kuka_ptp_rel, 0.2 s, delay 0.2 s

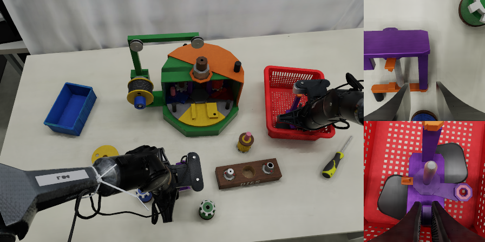R joints -3 106 -53 1 22 -2, 376 -312 52, 34 -1 -94, -1 -100 1, 9. L joints -53 100 -48 4 33 26, 193 48 54, 14 -12 -98, -98 -14 -13, 22. Camera -6 8 716, 51 1 -86, -1 -100 -2

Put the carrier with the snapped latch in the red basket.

R: GRIP(0.0)
L: PTP_REL {A1 0.09, A2 1.89, A3 0.14, A4 0.29, A5 -1.98, A6 -0.25}
L: GRIP(22.1)
